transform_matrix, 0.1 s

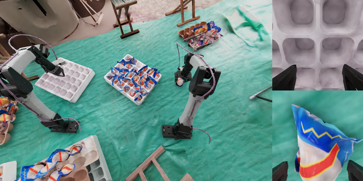R 394 -472 32, -18 0 -98, -4 -100 0, 73. L 382 511 109, 0 0 -100, -35 -94 0, 58. Camera -20 -137 788, 38 4 -92, 5 -100 -2
right matrix: 0.984 -0.035 -0.175 0.394 -0.035 -0.999 0.004 -0.472 -0.175 0.002 -0.985 0.032; gripper: 0.073
left matrix: 0.936 -0.351 -0.002 0.382 -0.351 -0.936 -0.004 0.511 0.000 0.004 -1.000 0.109; gripper: 0.058

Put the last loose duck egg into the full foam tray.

right matrix: 0.983 -0.060 -0.174 0.392 -0.059 -0.998 0.009 -0.472 -0.174 0.002 -0.985 0.026; gripper: 0.074
left matrix: 0.936 -0.351 -0.002 0.382 -0.351 -0.936 -0.004 0.511 -0.001 0.005 -1.000 0.109
